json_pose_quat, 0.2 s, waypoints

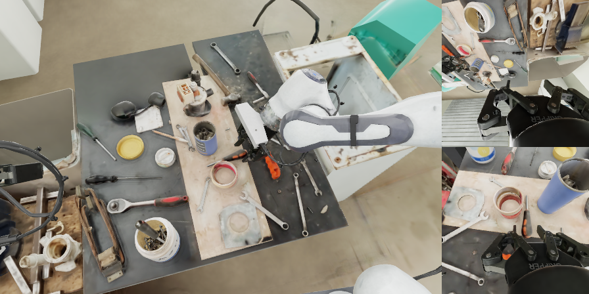R 503 -108 42, -13 49 -86, 96 27 0, 58. L 349 358 382, 47 -1 -88, 0 100 0, 88. Camera 117 8 843, 46 -6 -89, -12 -99 0
{"right": {"position": [0.503, -0.108, 0.042], "rotation": [0.207, -0.585, -0.768, -0.158], "gripper": 0.058}, "left": {"position": [0.349, 0.358, 0.382], "rotation": [0.245, 0.002, 0.970, -0.003], "gripper": 0.088}}

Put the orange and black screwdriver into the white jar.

{"right": {"position": [0.510, -0.102, 0.026], "rotation": [0.205, -0.594, -0.761, -0.160]}}
